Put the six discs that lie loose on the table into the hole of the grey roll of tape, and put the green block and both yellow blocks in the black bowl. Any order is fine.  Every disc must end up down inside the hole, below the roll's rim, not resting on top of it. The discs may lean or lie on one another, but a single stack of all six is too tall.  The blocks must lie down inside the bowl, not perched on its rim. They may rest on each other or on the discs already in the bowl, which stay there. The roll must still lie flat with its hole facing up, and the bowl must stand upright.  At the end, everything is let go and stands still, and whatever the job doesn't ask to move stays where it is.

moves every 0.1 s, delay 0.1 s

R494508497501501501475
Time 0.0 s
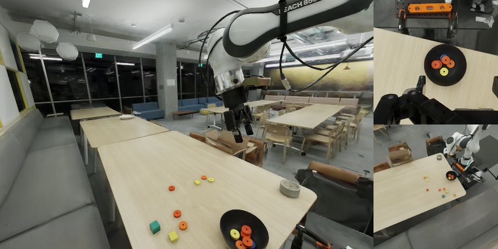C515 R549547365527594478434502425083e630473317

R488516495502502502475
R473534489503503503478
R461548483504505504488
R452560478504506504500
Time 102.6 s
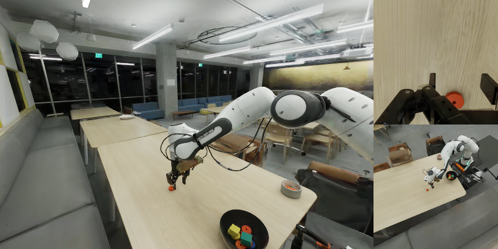C515 R487635426502600502423503436058e584524368

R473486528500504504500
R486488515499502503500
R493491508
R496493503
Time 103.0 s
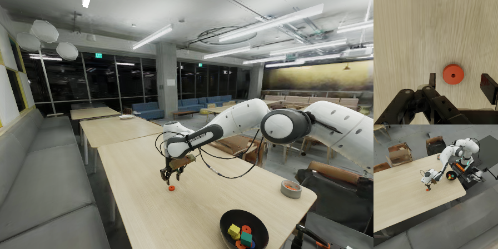C515 R480634434499600505420502440058e578536369

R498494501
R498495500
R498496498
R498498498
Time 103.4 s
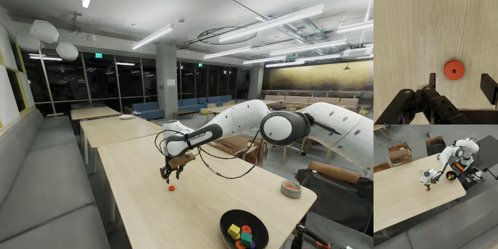C515 R479633435499600504420502440058e578537369

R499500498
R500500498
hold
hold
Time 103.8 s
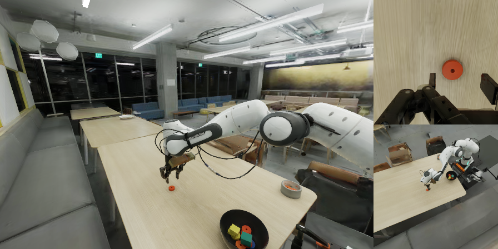C515 R479633435499600503420501440058e578538369

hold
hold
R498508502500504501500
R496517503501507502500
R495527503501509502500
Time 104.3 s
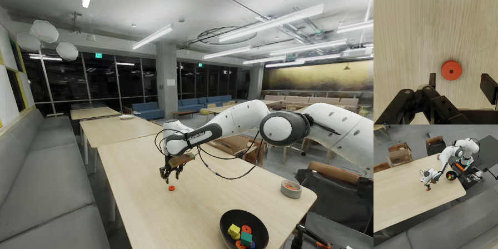C515 R479633434498600502420500440058e578538369

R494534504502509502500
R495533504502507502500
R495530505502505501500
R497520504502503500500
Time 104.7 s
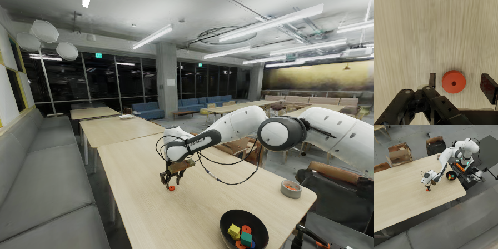C515 R479642433498600500417499445058e577543369

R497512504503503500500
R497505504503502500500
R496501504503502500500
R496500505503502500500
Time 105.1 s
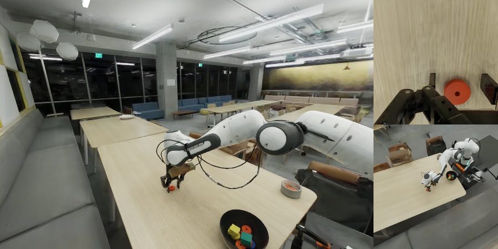C515 R480646433499600499416499445058e577546370

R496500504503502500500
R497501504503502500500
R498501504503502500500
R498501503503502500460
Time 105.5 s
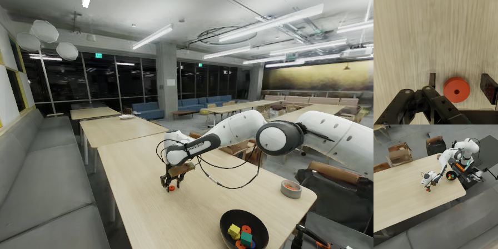C515 R479646433499600500416499445058e577546369

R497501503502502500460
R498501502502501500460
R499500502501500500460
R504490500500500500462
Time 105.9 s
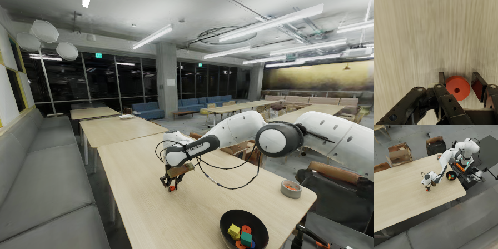C515 R479646434499600502415501447035e576546369

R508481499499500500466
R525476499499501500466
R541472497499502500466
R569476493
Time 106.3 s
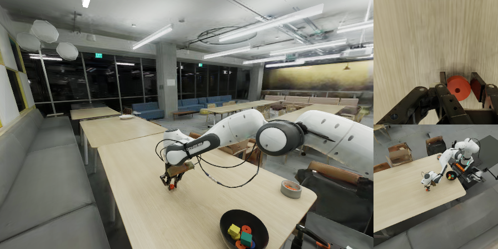C515 R479644435498600503415500447034e577543369

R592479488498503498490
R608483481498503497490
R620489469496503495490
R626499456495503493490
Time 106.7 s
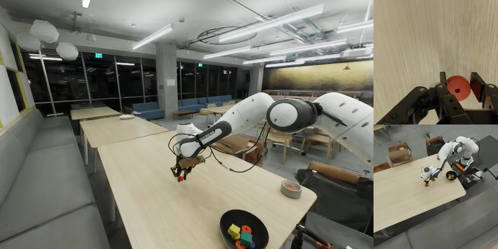C515 R495636444493600507412498452034e588526373

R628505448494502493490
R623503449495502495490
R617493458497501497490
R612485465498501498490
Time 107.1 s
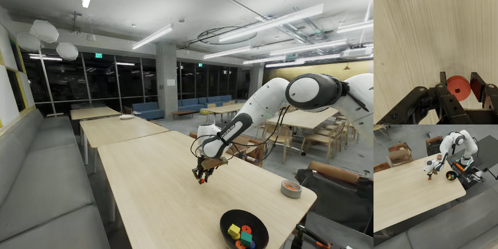C515 R526639438498600503409499458034e602508371

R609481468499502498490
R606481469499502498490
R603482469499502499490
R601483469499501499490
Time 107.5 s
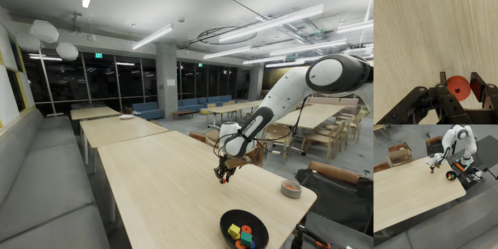C515 R556637436499600501407499464034e615496367

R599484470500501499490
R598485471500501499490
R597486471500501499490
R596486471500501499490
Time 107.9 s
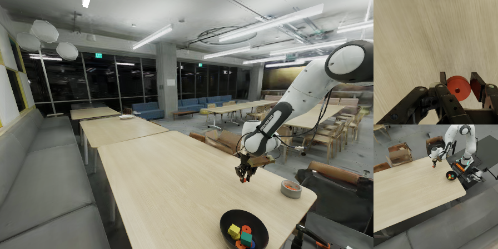C515 R585635434499600501405499470034e625488360

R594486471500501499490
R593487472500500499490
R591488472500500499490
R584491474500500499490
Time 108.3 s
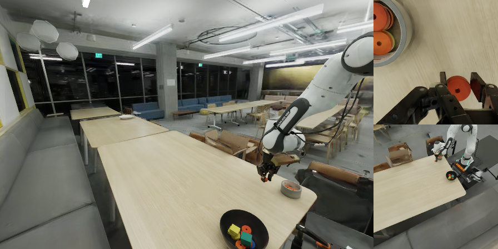C515 R614633432499600501403499475034e633483354

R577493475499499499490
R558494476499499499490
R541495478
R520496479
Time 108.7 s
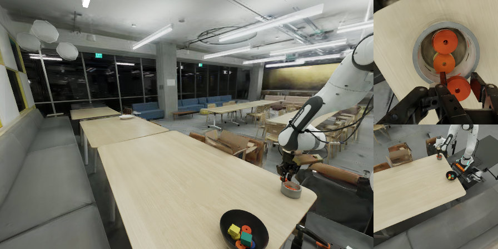C515 R638632430500600501402500480034e639482351

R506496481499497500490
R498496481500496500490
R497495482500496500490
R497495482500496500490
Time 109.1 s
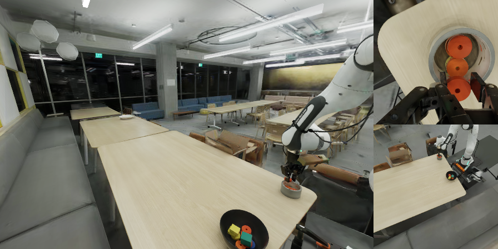C515 R642632430500600501402500481033e640481350

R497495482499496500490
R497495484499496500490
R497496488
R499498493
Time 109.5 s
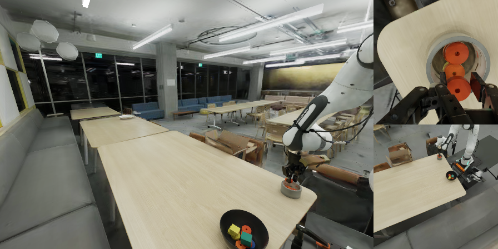C515 R642631426500600500403500478033e640480348

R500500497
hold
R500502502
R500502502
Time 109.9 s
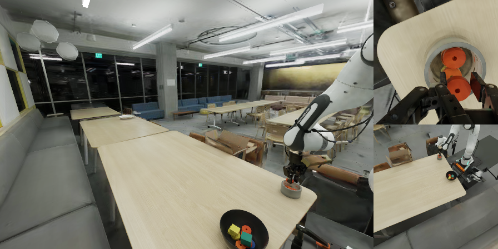C515 R642630425500600500403500476033e639479346

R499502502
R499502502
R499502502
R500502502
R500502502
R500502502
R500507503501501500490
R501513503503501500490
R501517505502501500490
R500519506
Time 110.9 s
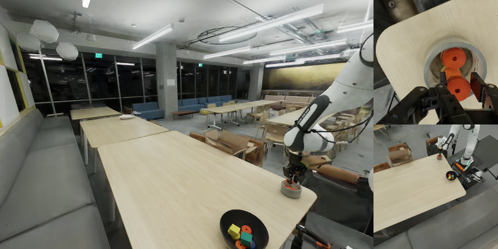C515 R641631425500600501403500476033e640480348

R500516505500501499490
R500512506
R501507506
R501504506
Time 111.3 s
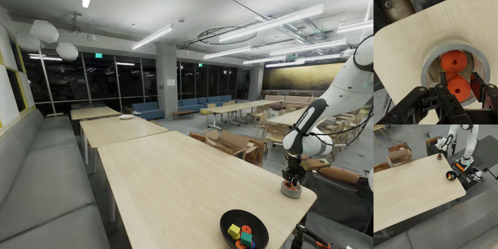C515 R641635425499600499403499477033e640482351

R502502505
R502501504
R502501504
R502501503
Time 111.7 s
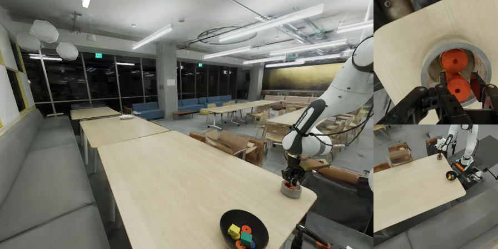C515 R641636425499600499403499477033e641482352

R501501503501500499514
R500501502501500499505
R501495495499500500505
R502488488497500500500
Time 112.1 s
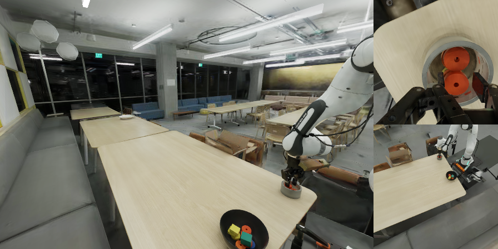C515 R641636426500600500403500477038e640482352

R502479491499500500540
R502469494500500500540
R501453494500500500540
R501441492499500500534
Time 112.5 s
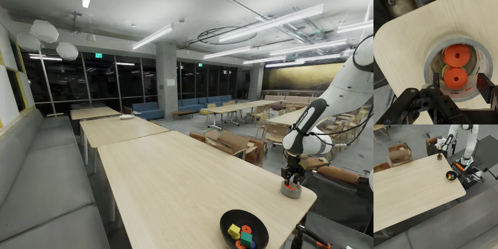C515 R642633427501600501403501477054e640481350

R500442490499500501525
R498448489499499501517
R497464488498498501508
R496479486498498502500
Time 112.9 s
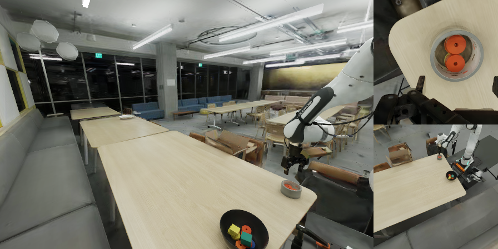C515 R643619428502600502402502478084e638477340

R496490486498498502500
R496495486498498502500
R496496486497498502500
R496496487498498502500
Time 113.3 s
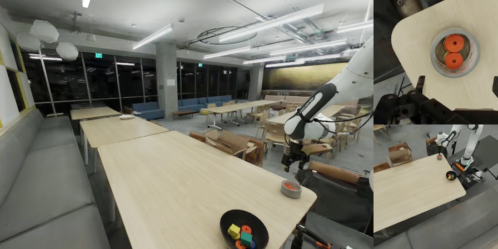C515 R642617427502600502402502478084e637476336

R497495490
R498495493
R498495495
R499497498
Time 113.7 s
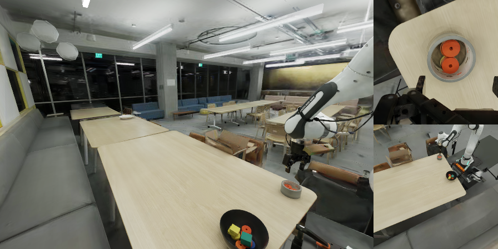C515 R642616425500600501403500477084e637475334

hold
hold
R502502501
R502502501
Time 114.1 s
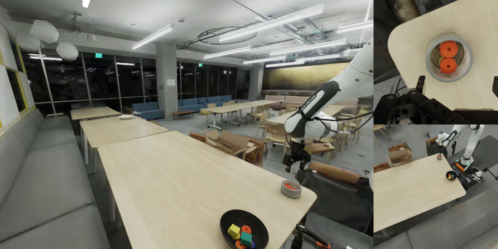C515 R641615424500600501403500476084e636475333

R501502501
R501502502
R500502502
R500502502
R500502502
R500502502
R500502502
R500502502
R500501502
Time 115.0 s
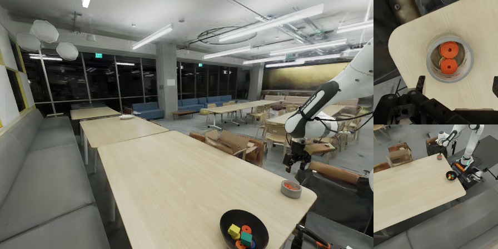C515 R642615424500600501403500477084e636475333

R500501502
R500500503
R500500503
R500499503
R500500502
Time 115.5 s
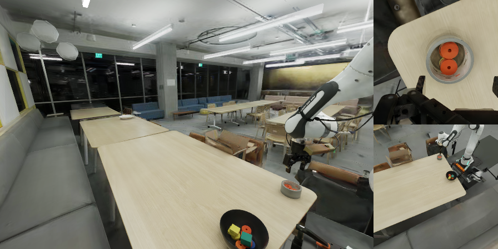C515 R641616424500600500403500477084e637475333

hold
hold
hold
hold
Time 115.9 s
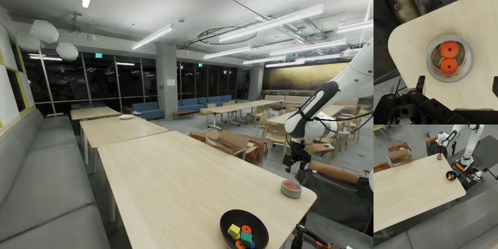C515 R641615424500600500403500477084e637475334

done
